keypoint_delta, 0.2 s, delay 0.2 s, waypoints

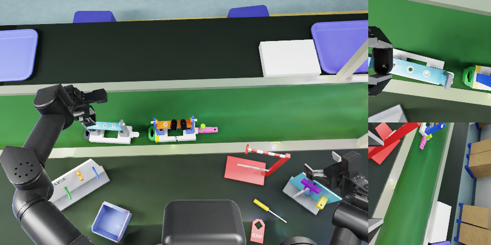R 452 1000 274, -33 57 75, 92 1 39, 107. L -398 1082 470, 15 99 2, 19 -1 -98, 45. Camera 1252, -2 92 38, 100 2 0

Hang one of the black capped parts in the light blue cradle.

L500511500493500543509500455
